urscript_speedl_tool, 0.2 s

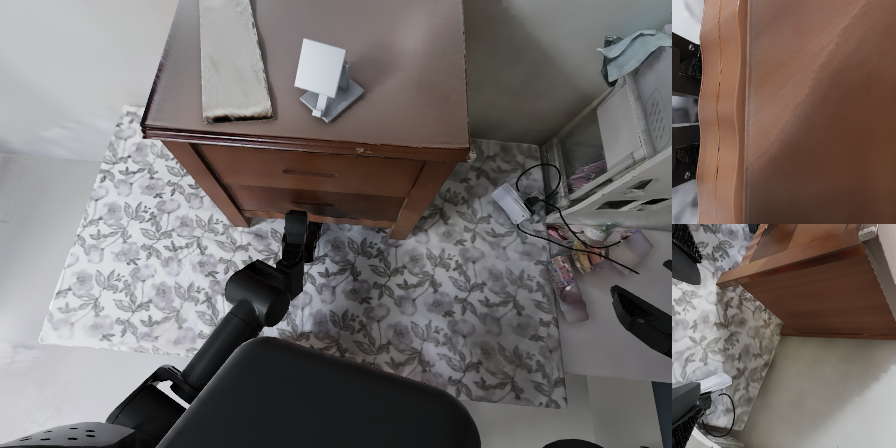R 433 498 91, -31 60 74, 92 -2 39, 82. L -84 913 309, 6 65 76, 100 0 -9, 22. Camera 931, 0 95 31, 100 0 0

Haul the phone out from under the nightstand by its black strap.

speedl(in_tool([0.000, 0.000, 0.000, 0.00, 0.00, 0.00]), a=5) # right
rq_move(0) # right
speedl(in_tool([0.001, -0.006, 0.018, 0.00, 0.00, 0.00]), a=5) # left
rq_move(190) # left
